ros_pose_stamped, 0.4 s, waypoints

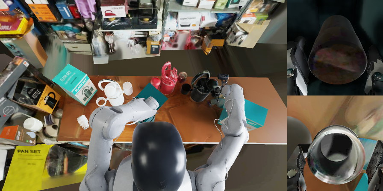R 618 -535 130, 48 -6 -88, -11 -99 0, 91. L 397 43 189, 13 13 -98, 71 -70 0, 77. Camera 54 25 1272, 41 2 -91, 1 -100 -1
right_pose: {position: {x: 0.6184, y: -0.5351, z: 0.1300}, orientation: {x: 0.967, y: -0.055, z: 0.249, w: 0.016}}
right_gripper: {position: 0.0909}
left_pose: {position: {x: 0.3971, y: 0.0431, z: 0.1895}, orientation: {x: -0.919, y: -0.384, z: -0.085, w: 0.033}}
left_gripper: {position: 0.0766}

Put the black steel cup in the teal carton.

right_pose: {position: {x: 0.6194, y: -0.5344, z: 0.1309}, orientation: {x: 0.966, y: -0.055, z: 0.250, w: 0.016}}
right_gripper: {position: 0.0311}
left_pose: {position: {x: 0.3971, y: 0.0432, z: 0.1894}, orientation: {x: -0.919, y: -0.385, z: -0.085, w: 0.034}}
left_gripper: {position: 0.0920}
